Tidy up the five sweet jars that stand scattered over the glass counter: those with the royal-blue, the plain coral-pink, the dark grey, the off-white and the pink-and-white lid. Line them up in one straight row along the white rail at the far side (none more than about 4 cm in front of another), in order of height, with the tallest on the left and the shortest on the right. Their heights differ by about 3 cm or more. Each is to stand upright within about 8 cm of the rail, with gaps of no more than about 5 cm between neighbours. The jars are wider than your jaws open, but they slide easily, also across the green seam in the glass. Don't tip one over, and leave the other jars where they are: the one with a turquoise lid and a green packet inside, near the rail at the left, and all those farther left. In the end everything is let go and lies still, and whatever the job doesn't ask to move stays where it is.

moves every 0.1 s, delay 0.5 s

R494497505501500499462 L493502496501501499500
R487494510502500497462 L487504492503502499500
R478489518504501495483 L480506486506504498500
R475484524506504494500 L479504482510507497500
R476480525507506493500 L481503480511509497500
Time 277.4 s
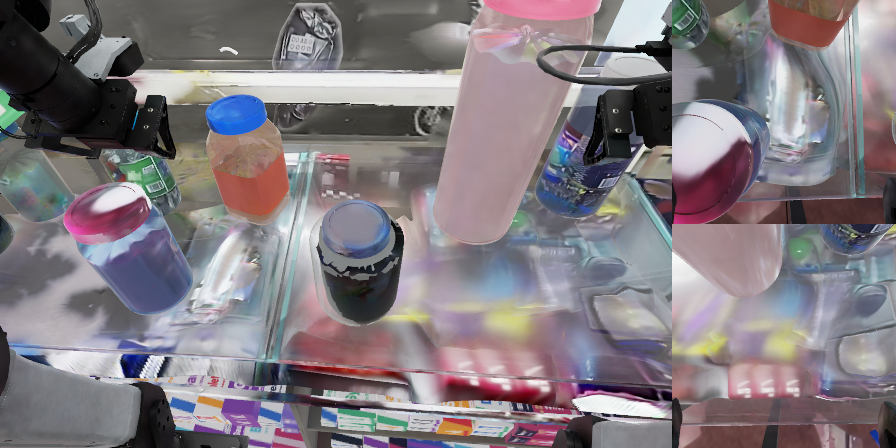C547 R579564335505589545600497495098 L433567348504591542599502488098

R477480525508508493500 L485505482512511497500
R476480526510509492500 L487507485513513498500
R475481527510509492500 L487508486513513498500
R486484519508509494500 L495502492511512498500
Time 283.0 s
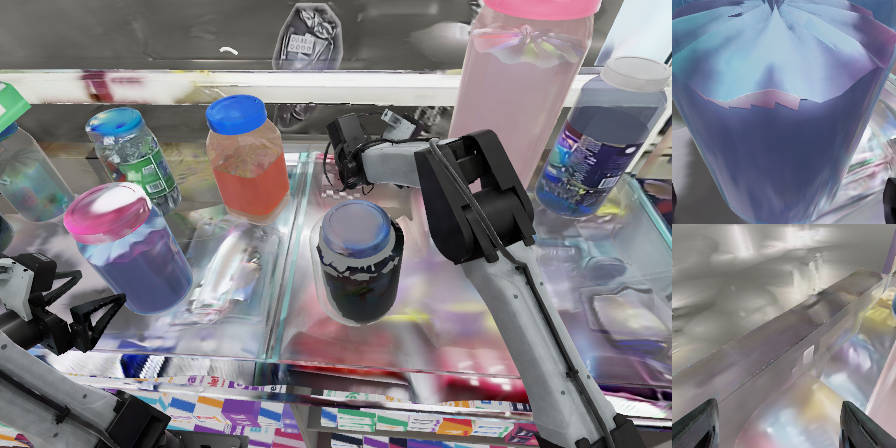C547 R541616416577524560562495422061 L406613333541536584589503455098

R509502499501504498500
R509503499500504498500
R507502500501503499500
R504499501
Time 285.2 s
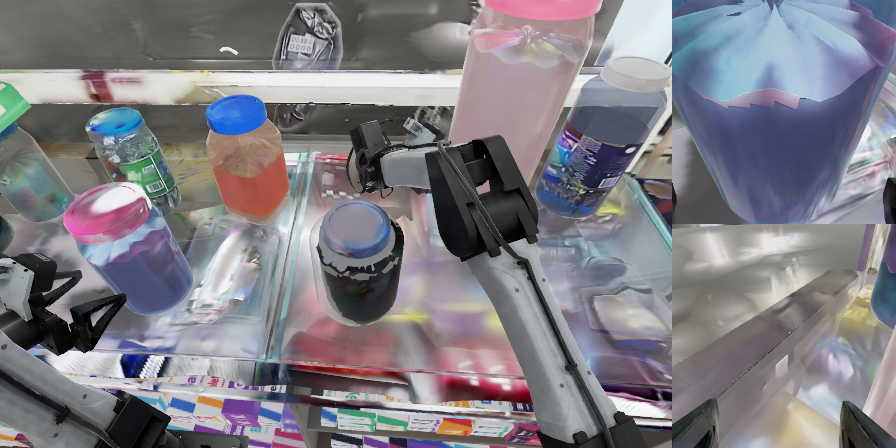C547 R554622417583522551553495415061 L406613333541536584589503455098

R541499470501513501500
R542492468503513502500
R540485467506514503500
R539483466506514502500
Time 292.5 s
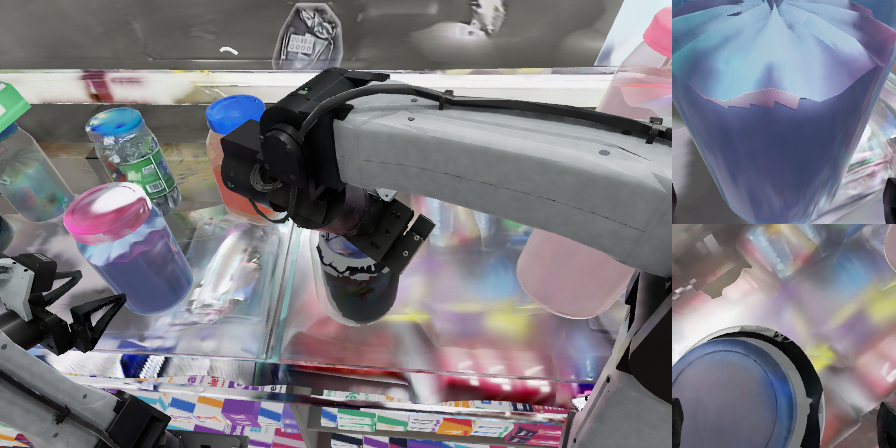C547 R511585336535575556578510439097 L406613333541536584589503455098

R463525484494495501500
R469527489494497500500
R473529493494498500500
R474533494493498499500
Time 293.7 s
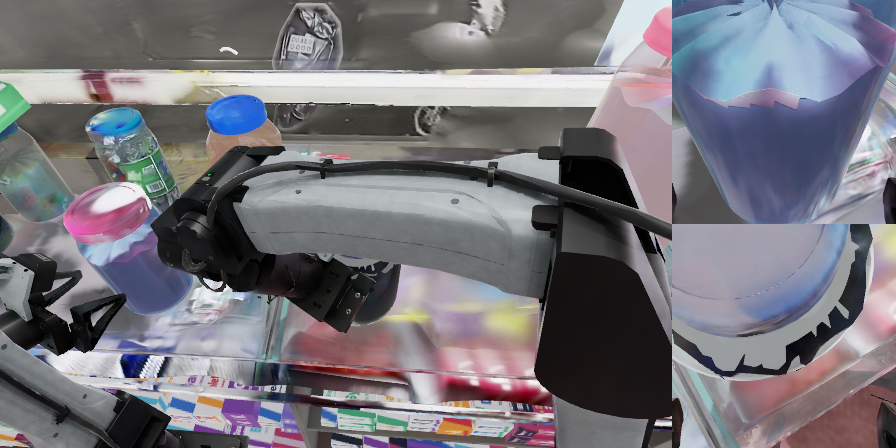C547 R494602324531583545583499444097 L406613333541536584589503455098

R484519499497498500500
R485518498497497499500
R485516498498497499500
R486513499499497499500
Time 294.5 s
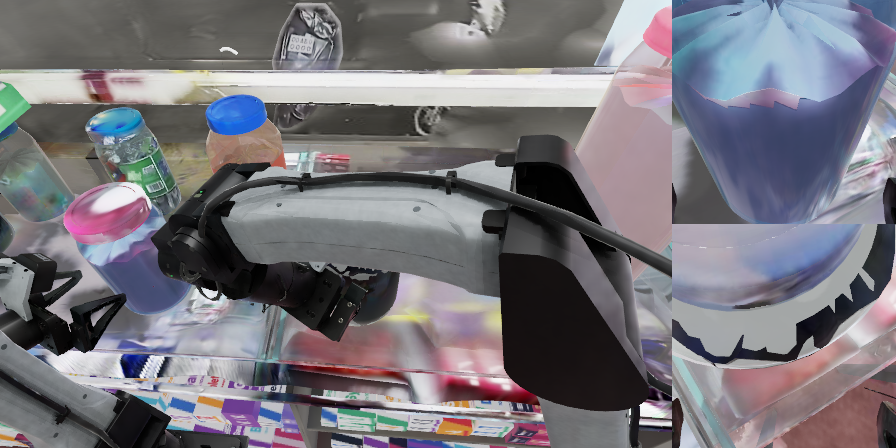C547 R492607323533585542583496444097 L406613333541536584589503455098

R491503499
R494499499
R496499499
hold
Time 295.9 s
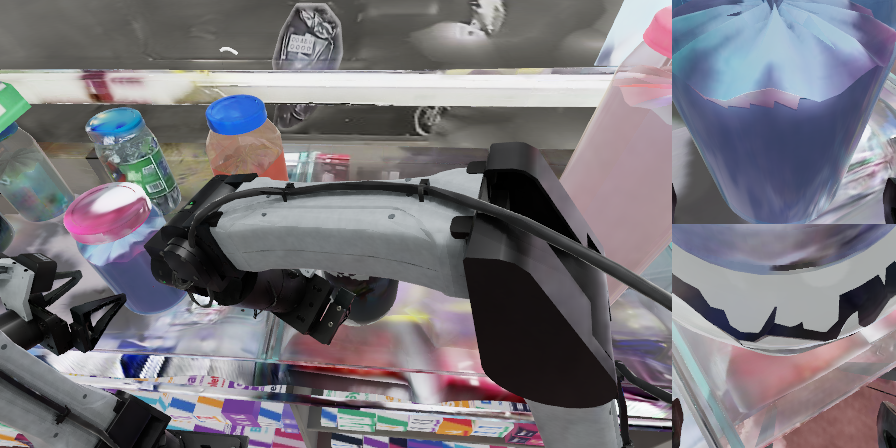C547 R488611324531586542584496446097 L406613333541536584589503455098

R531493521502501498500
R534490523502502498500
R539490528503504498500
R545490533503504497500
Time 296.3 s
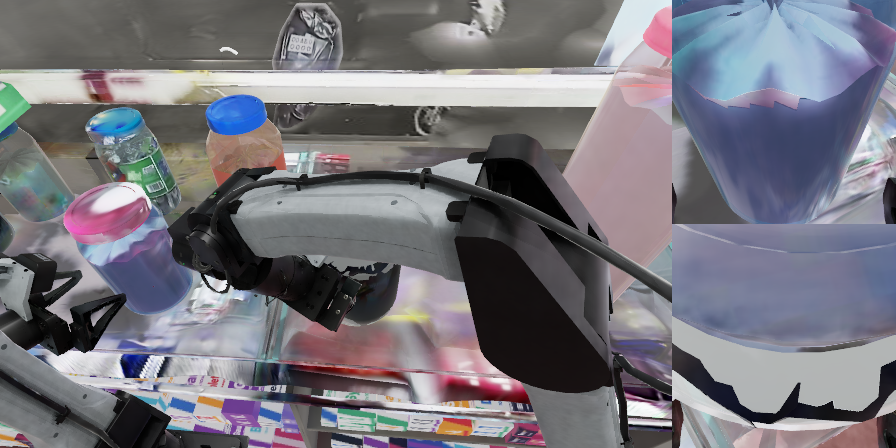C547 R491614330531586541584495446097 L406613333541536584589503455098

R550490534504505496500
R544490527503504495500
R544490526503503495500
R544490527504503495500
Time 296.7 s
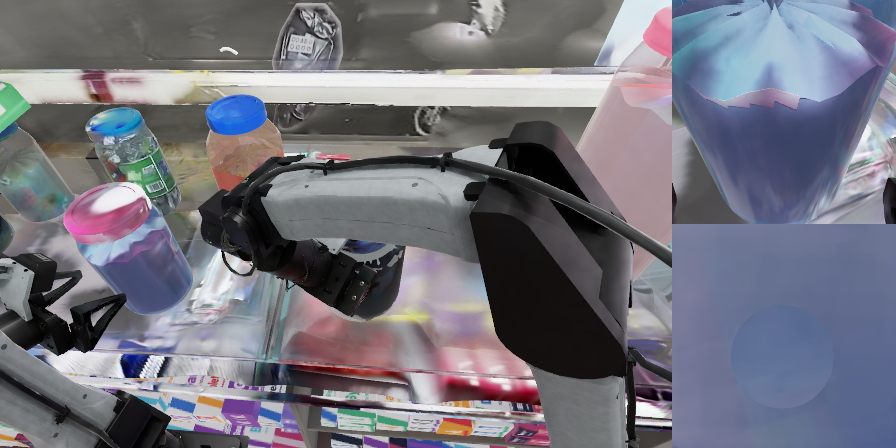C547 R496615336530587539584495445097 L406613333541536584589503455098

R541490524504503496500
R545490525504504495500
R548490526504504495500
R544490523503504495500
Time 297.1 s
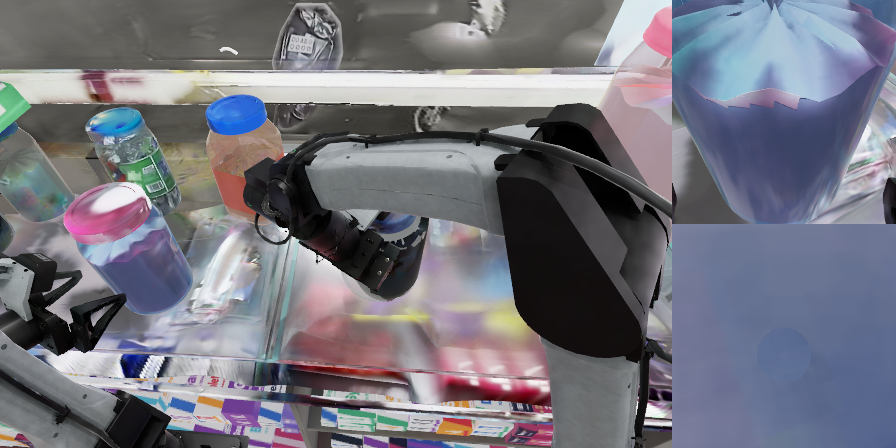C547 R506615345532587538581496442097 L406613333541536584589503455098

R547490523503504494500
R547490524503504495500
R542490521503503495500
R546490522503503495500
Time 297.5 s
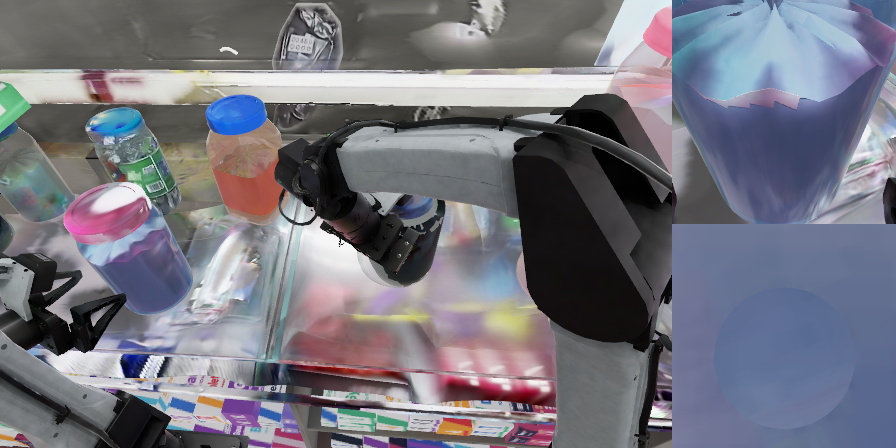C547 R514615353533586538580496440097 L406613333541536584589503455098

R547490523503503495500
R543491520503503495500
R545491520502504495500
R546492522502504495500
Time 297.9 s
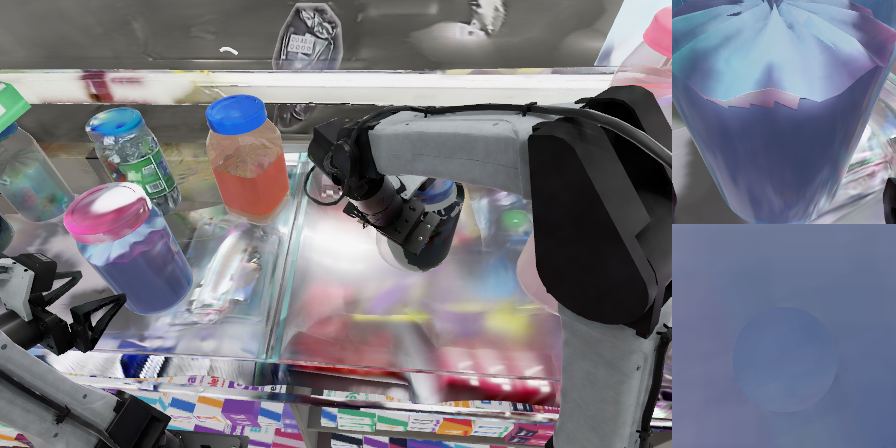C547 R524615361534586538578496438098 L406613333541536584589503455098

R542492521502503495500
R544492524502504495500
R545493526502503495500
R540494523502503496500
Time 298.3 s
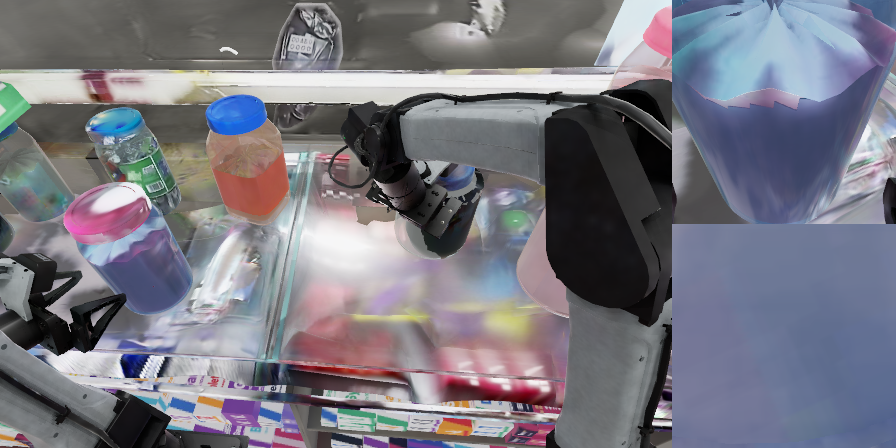C547 R533615369536585538577497436098 L406613333541536584589503455098

R542495523502503496500
R544495524502503496500
R540495521502503496500
R543495522501503496500
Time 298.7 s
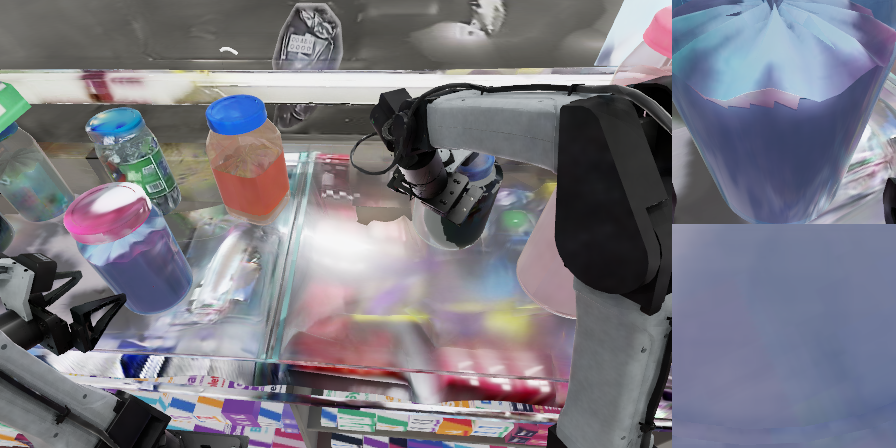C547 R543614375537585538576496435098 L406613333541536584589503455098

R542495520501503496500
R540495520501503497500
R538496517501503497500
R533496514501502497500
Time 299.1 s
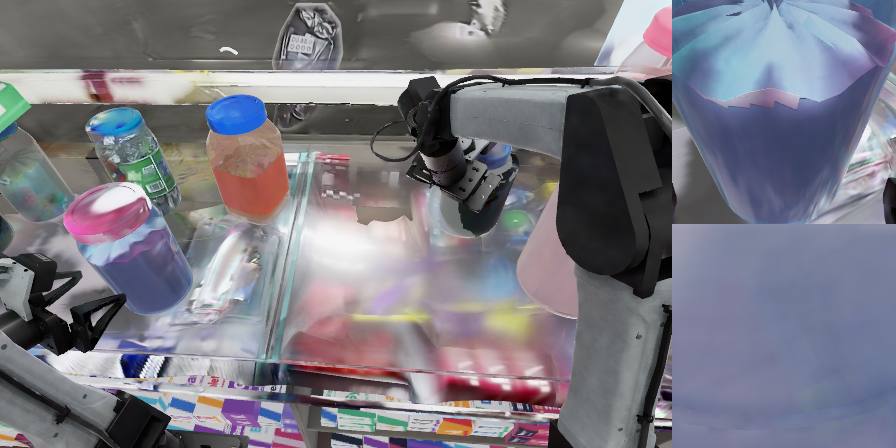C547 R553614383538584539575497434098 L406613333541536584589503455098

R529496512501502497500
R526496509501502497500
R524496508501503498500
R523497506501503498500
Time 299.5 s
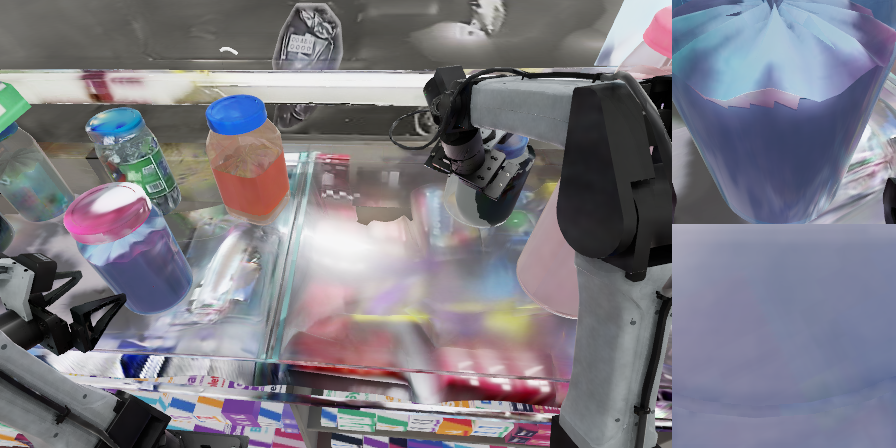C547 R562614389540583539574496433098 L406613333541536584589503455098

R522497506501503498500
R523497505501503498500
R523497506501503498500
R523497506501504498500
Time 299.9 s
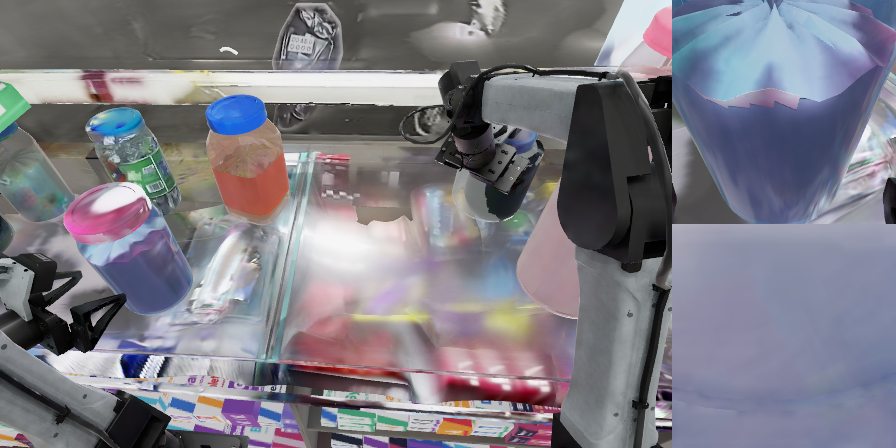C547 R567614393540583539575495434098 L406613333541536584589503455098

R520497504501504498500
R518497502501504498500
R517497500501504498500
R516497500501504498500
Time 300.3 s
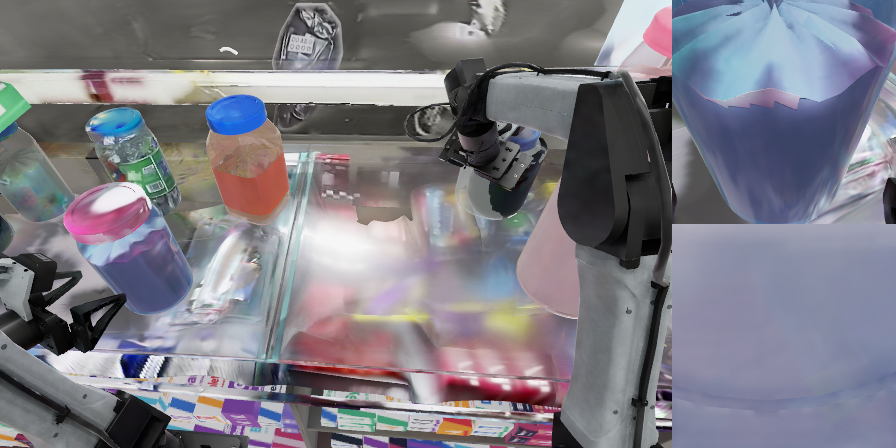C547 R569614394540583540575495434098 L406613333541536584589503455098

R516497500501504498500
R515497500501504498500
R513497500501503498500
R508498500
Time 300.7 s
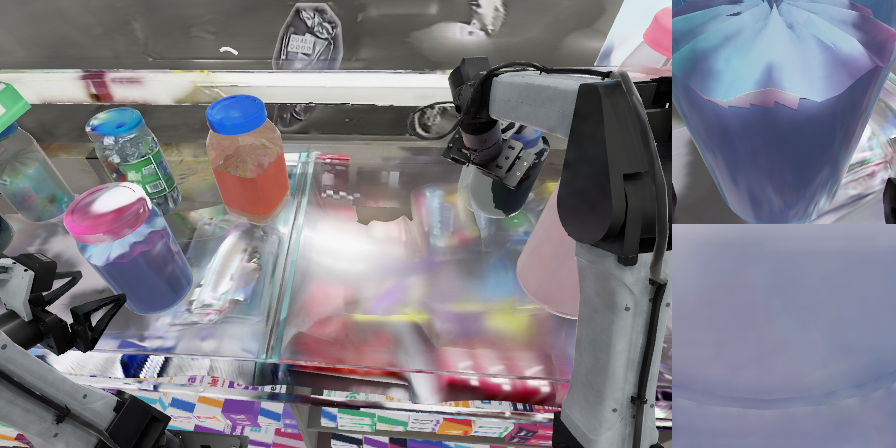C547 R570614395540582540575495434098 L406613333541536584589503455098

R504498500
R501498499
hold
hold
hold
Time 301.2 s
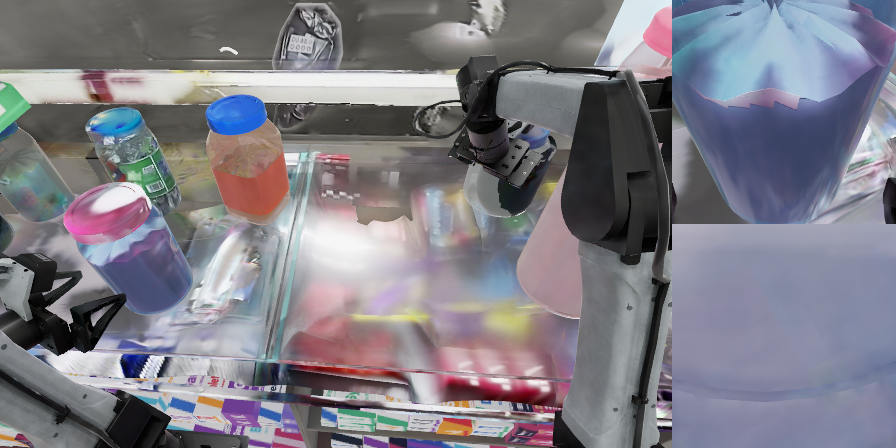C547 R574613396541582539573495432098 L406613333541536584589503455098

hold
hold
hold
R492498494 L501502504
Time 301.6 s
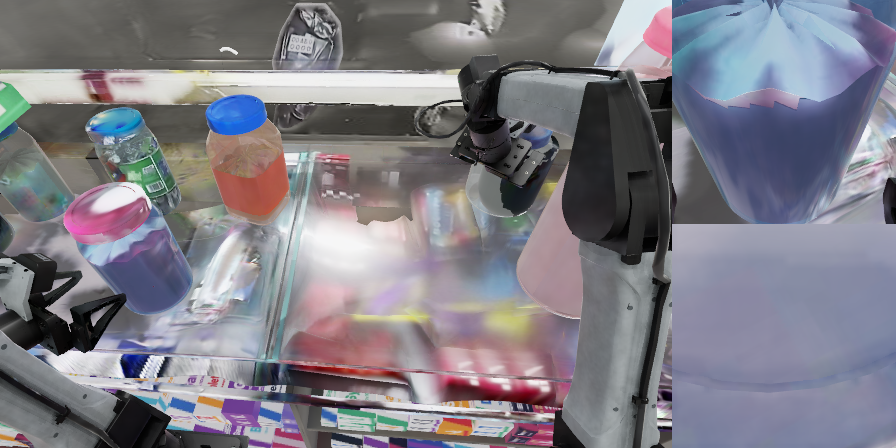C547 R575613396543582539573495432098 L406613333541536584589503455098

R485497488 L503503508
R475493478500499501500 L507503512
R468489469500497502500 L510502514499499495500
R460484467501496503500 L510501515499498493500
R460482464502493504500 L511501514499499491500
R463484462501491504500 L511500513499501490500
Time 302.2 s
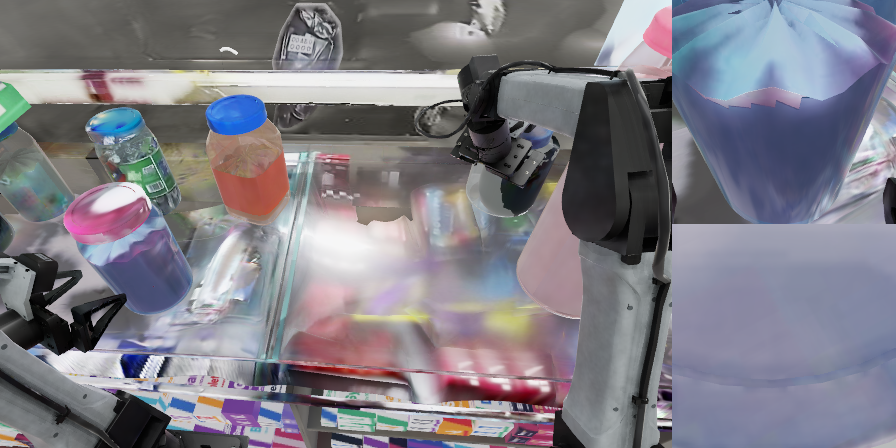C547 R575613395544581539573494431098 L406614334541537584589506455098

R466485461501489504500 L510501513499502491500
R472489472501491504500 L507500510500501492500
R474492470500490504500 L509502510500504492500
R474495464499488504500 L511504512500508492500
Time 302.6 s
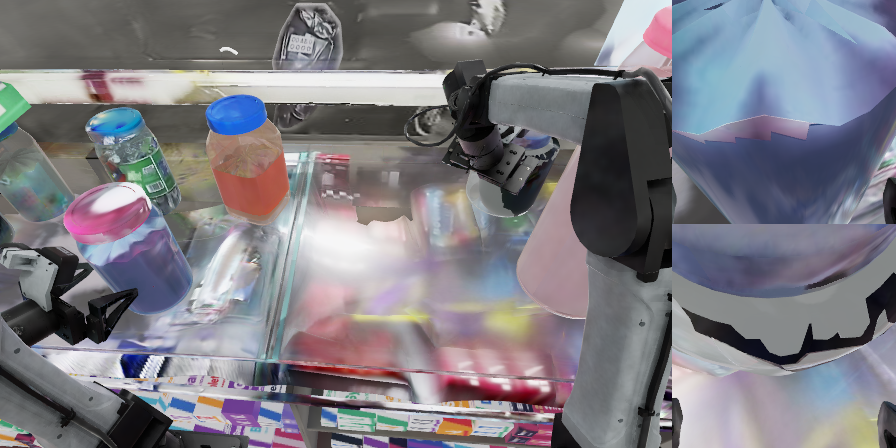C547 R568610387545580540573492433098 L408616339540538583588510453098

R472494457499486504500 L511505515501511494500
R475493469500487505500 L507503512502508497500
R478495468499486505500 L508501512503508500500
R480501462498484505500 L511501514503509500500
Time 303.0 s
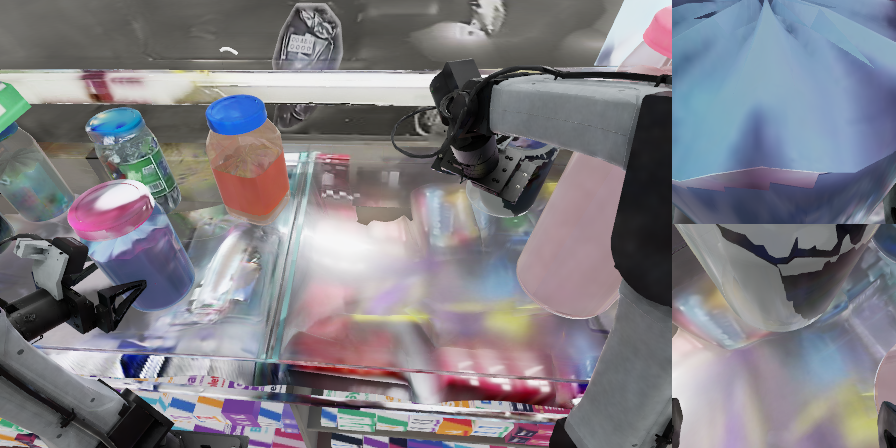C547 R561605377541579545578494438098 L410616343544537582587507451098

R478501453497482506500 L514502517503511499500
R479500465498484506500 L510502513502508499500
R483502465498483506500 L512501511502508499500
R487508459496482505500 L516501512501508499500
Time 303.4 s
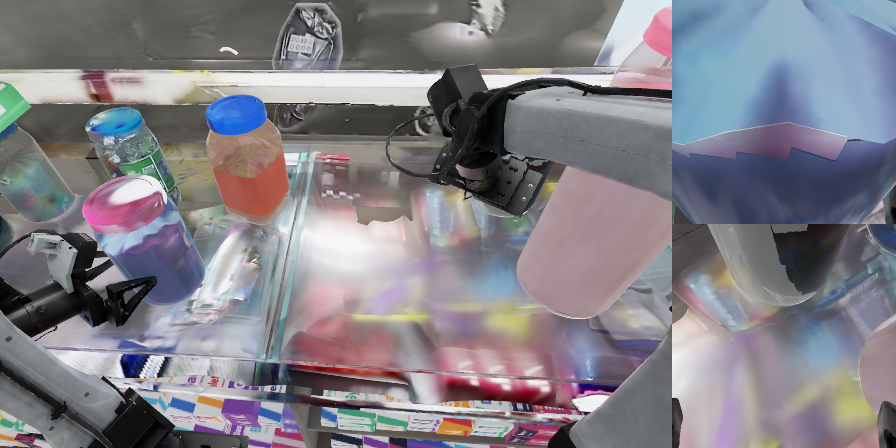C547 R557601367538578550583496444098 L414618346553535577582502443098

R489507452497480505500 L520502514501510498500
R487505465497482505500 L515502511500507498500
R491508465496481505500 L517501510500506498500
R496513461495480505500 L522500511500505498500
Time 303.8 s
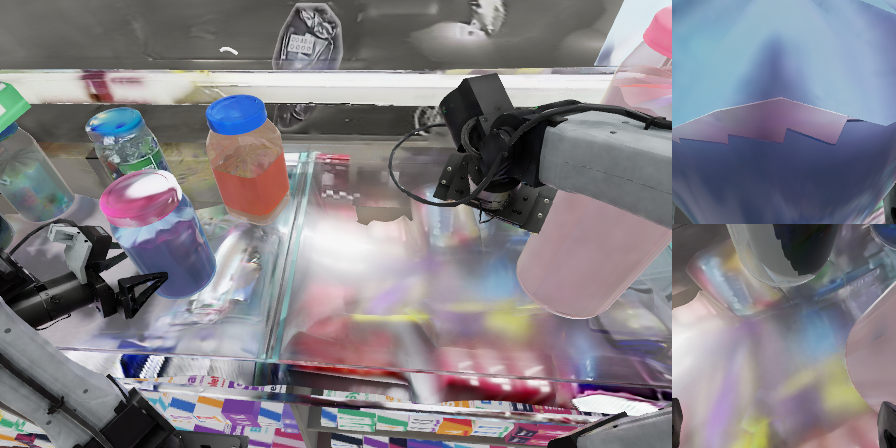C547 R555598356531577555588498453098 L418619350560534572576503435098

R500513454496478505500 L529499510499507497500
R496510468497482505500 L524498504496504494500
R497513470496480504500 L527497502496503494500
R501517466496479503500 L531496502497503496500
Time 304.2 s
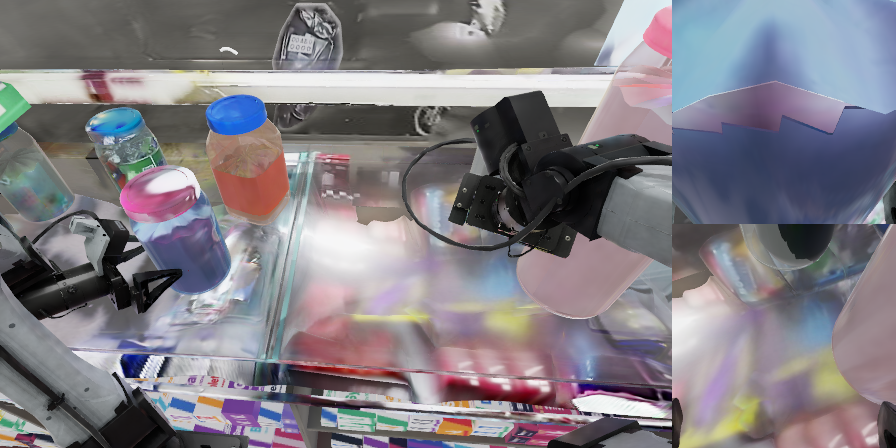C547 R556596345524576560593500463098 L425619353566534567570504428098

R502519464496478503500 L535494502495504495500
R499514469499476503500 L539494500493504493500
R498515473499475503500 L541495500493503494500
R490517480498477504500 L533497498492502494500
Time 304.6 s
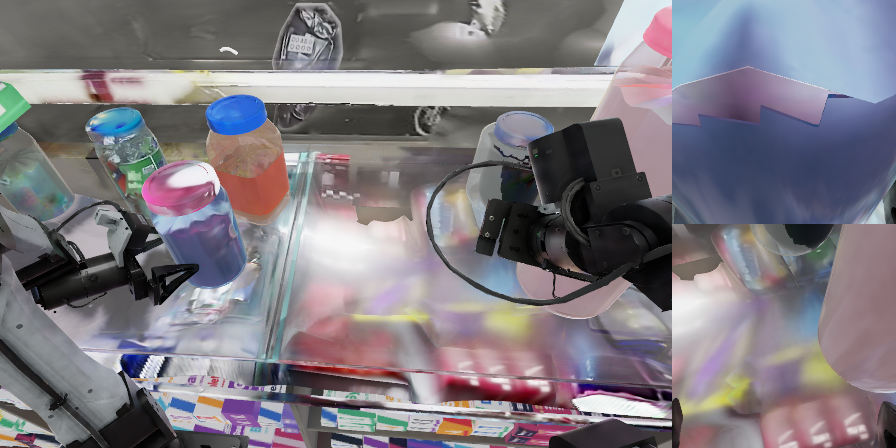C547 R560595334516575565596502474098 L432620356570534563564507424099

R487514486500476504500 L534496498491501493500
R489513487501476504500 L536497501492501494500
R488512489502479504500 L532498500492501495500
R486511493504477504500 L534498501490502494500
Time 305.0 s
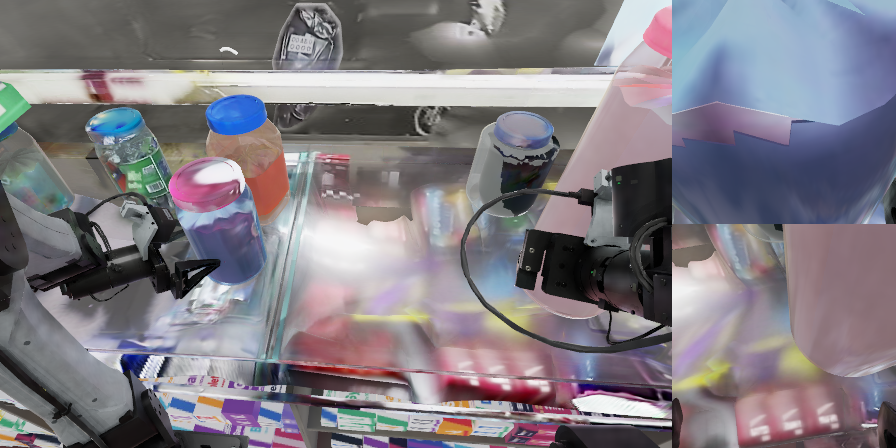C547 R569597323513574566598500480098 L443618358573533560559512420099

R489510494505477505500 L535499506492501496500
R488509496505479505500 L529500505493501496500
R487508500507478505500 L529501507492500496500
R490508501508478505500 L531502511493500497500
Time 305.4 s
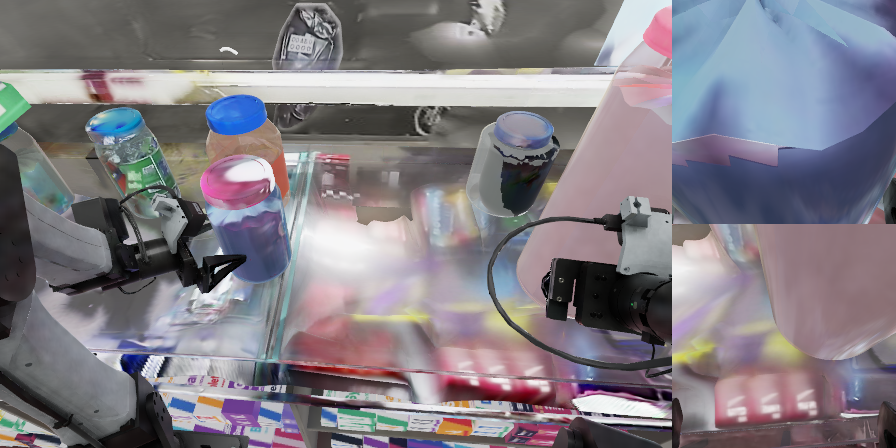C547 R575600317509575565599498488098 L454616359576533556556511418099

R490507501508481506500 L528504510493500498500
R491506504510480505500 L529505513493499498500
R495505504512481505500 L531503519495499498500
R494504505512483505500 L526502519495498499500
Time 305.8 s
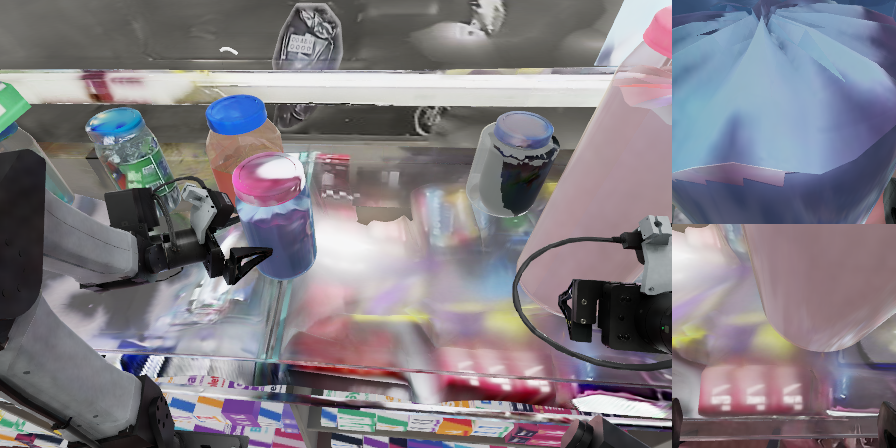C547 R579603313506575566600496496098 L466614361579532552553509415099

R497503507514482505500 L527502522495498499500
R502501508516482504500 L529500527497497499500
R501500508515484504500 L526500526498497499500
R507496512518483501500 L527500526498497500500
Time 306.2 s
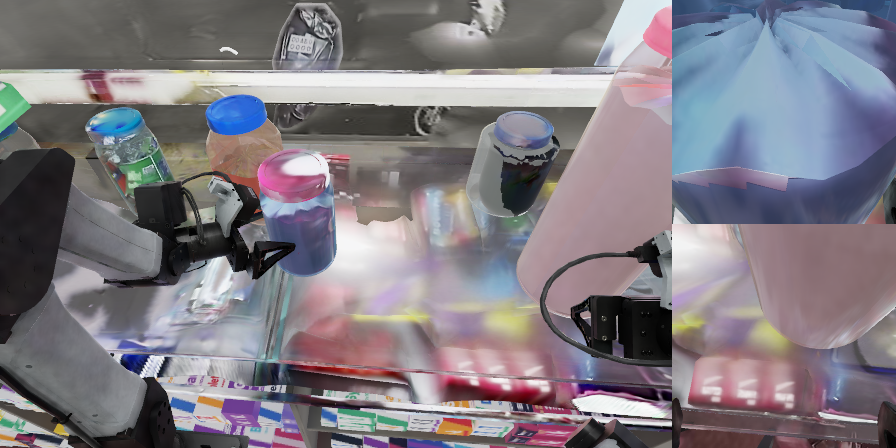C547 R583606311499574567600497504098 L476614363581532549550507414099

R515493515520483500500 L529501528498496500500
R514491515520485500500 L525500527499496500500
R516492519521485500500 L527501528499496500500
R520492523523484498500 L529501530499496500500
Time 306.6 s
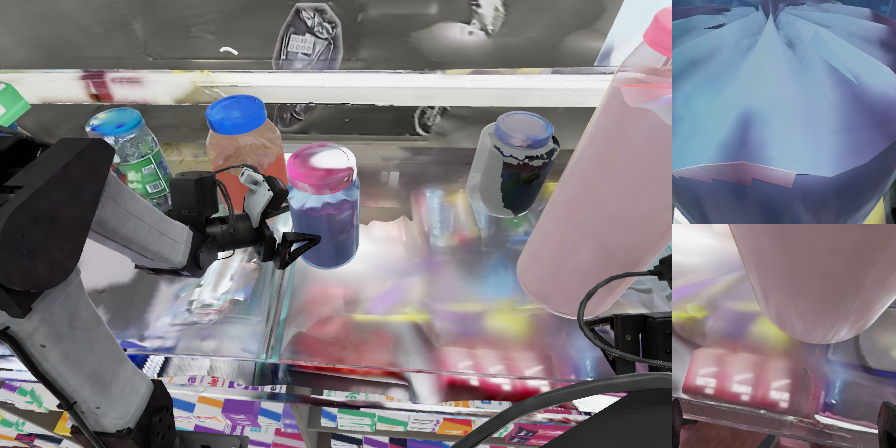C547 R588611310489573568599502514098 L487615367583532546548504412099

R518492523521487500500 L526501528499496500500
R518494527522487500500 L527501528499496500500
R520495533524486501500 L529502530499496499500
R515495531522488502500 L526502528500496499500
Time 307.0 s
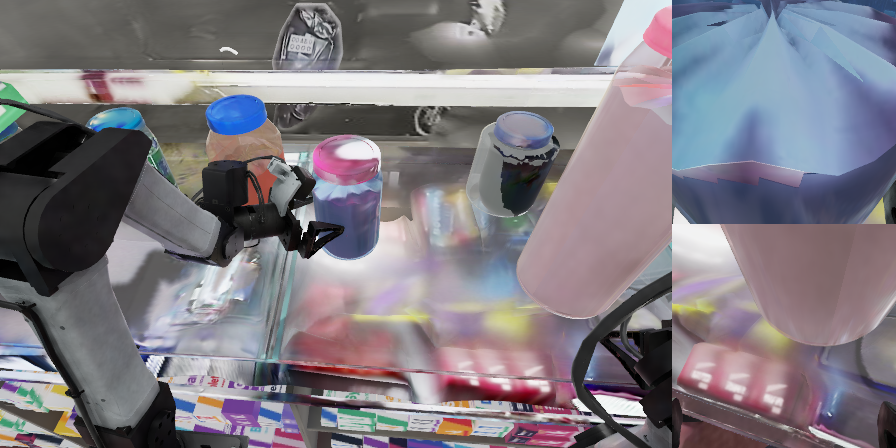C547 R593615310477567570596505527098 L496615373583533545547503412099

R508493530520490502500 L527502528499495500500
R505490529519492502500 L530502530499495500500
R503490526517494502500 L527501528500496500500
R499489520514497503500 L528502528500496499500
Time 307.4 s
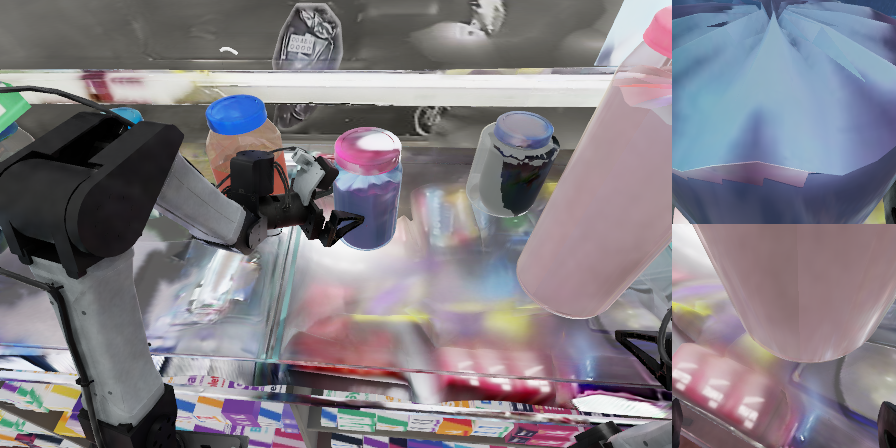C547 R602618314466560573591502541098 L506615379583532545546503411099

R497486516512499503500 L529503530499496500500
R496485514511500504500 L526504527499496500500
R495486513510500505500 L528504526499495500500
R495487512510501505500 L527505526499495499500
